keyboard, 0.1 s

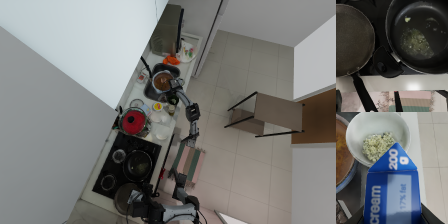R 107 1078 593, 26 78 57, 94 -7 -33, 37. L -173 907 -272, -45 88 16, 33 -1 94, 98. Camera 1222, 0 95 30, 100 0 0

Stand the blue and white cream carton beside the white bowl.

R> x10
